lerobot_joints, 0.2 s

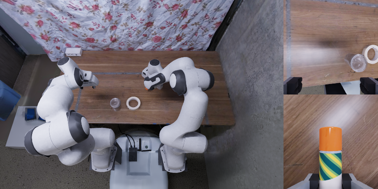R joints -13 32 27 -127 -26 152 -59, 518 -100 51, -2 3 -100, 68 74 1, 26. L joints 3 -24 16 -153 -3 126 66, 361 349 268, -2 -17 -98, -2 -98 17, 78. Camera -198 -36 1257, 46 1 -89, 1 -100 -1
{"right_j1.pos": -13.5, "right_j2.pos": 32.0, "right_j3.pos": 26.6, "right_j4.pos": -126.7, "right_j5.pos": -26.1, "right_j6.pos": 152.3, "right_j7.pos": -59.3, "right_grip.pos": 33, "left_j1.pos": 3.0, "left_j2.pos": -23.8, "left_j3.pos": 15.9, "left_j4.pos": -152.6, "left_j5.pos": -3.5, "left_j6.pos": 125.6, "left_j7.pos": 65.9, "left_grip.pos": 100}

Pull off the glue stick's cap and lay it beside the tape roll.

{"right_j1.pos": -18.2, "right_j2.pos": 30.5, "right_j3.pos": 31.7, "right_j4.pos": -127.8, "right_j5.pos": -18.2, "right_j6.pos": 149.5, "right_j7.pos": -61.1, "right_grip.pos": 27, "left_j1.pos": -1.8, "left_j2.pos": -21.5, "left_j3.pos": 15.5, "left_j4.pos": -153.0, "left_j5.pos": -11.8, "left_j6.pos": 127.4, "left_j7.pos": 65.9, "left_grip.pos": 100}
